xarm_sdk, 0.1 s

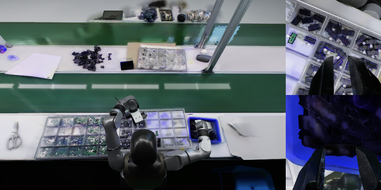R 202 -381 33, -1 0 -100, 10 -100 0, 31. L 224 39 197, -46 -20 -86, -40 91 0, 15. Camera -132 20 1086, 54 -2 -84, -1 -100 1
right.set_servo_cartesian([202.3, -381.4, 33.3, 179.9, 0.6, 5.7])
right.set_gripper_position(325)
left.set_servo_cartesian([224.5, 38.6, 197.4, 179.7, -30.3, -156.0])
left.set_gripper_position(152)

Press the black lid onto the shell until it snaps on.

right.set_servo_cartesian([202.8, -380.1, 58.5, 180.0, 0.6, 5.6])
right.set_gripper_position(0)
left.set_servo_cartesian([224.5, 38.6, 197.3, 179.8, -30.3, -156.1])
left.set_gripper_position(147)
